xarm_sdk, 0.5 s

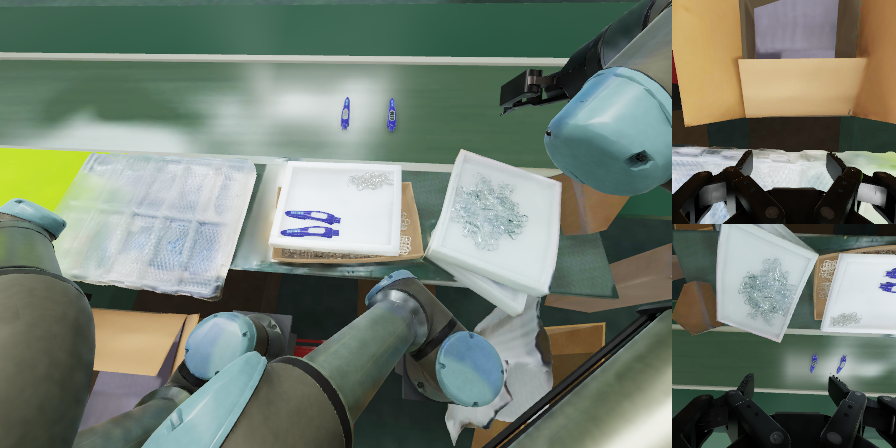R 376 -283 447, 50 -2 -86, -1 100 -3, 88. L 65 635 152, 9 0 -100, 0 100 0, 88. Camera 7 -23 785, 41 9 -91, 9 -99 -6
right.set_servo_cartesian([376.1, -282.6, 447.1, -178.0, 30.2, -178.6])
right.set_gripper_position(850)
left.set_servo_cartesian([64.7, 635.2, 152.5, -179.9, 4.9, 179.7])
left.set_gripper_position(850)

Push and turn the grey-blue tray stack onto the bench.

left.set_servo_cartesian([60.9, 659.1, 189.4, -179.9, 5.0, 179.7])
